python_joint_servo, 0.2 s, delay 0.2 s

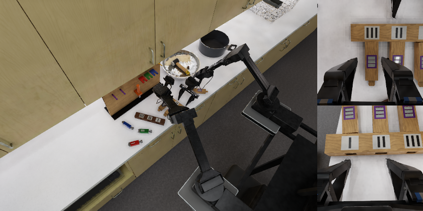R joints 5 55 6 -113 -50 40, 426 -116 24, 2 71 -70, 100 -2 1, 65. L joints -25 63 -39 156 -58 -102, 514 -22 72, 1 -38 -92, -100 2 -1, 42. Camera 85 525 1132, 35 -39 -86, -75 -67 0
right.servo_j([0.087, 0.960, 0.100, -1.967, -0.878, 0.695])
right.gripper.move(0.065)
left.servo_j([-0.439, 1.092, -0.683, 2.731, -1.012, -1.788])
left.gripper.move(0.042)

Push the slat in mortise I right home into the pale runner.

right.servo_j([0.102, 0.912, 0.236, -1.895, -0.844, 0.602])
left.servo_j([-0.459, 0.856, -0.364, 2.699, -0.904, -1.752])
left.gripper.move(0.048)
